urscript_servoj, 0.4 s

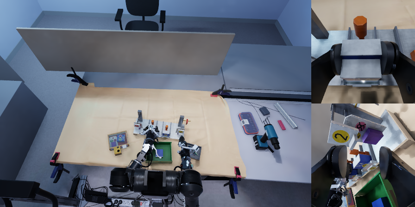R joints -18 8 -1 116 72 -22 -8, 317 -169 136, 96 4 -28, -23 -43 -87, 46. L joints -13 -5 31 87 -5 25 28, 424 44 89, 93 -8 -36, -9 -100 1, 52. Camera -143 1 1255, 55 2 -83, 5 -100 1
servoj([-0.3135, 0.1421, -0.0234, 2.0232, 1.2628, -0.3889, -0.1353]) # right
rq_move(123) # right
servoj([-0.2205, -0.0828, 0.5436, 1.5165, -0.0874, 0.4353, 0.4968]) # left
rq_move(108) # left

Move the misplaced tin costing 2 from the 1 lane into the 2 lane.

rq_move(122) # right
servoj([-0.2216, -0.0831, 0.5470, 1.5161, -0.0735, 0.4390, 0.4786]) # left
rq_move(126) # left
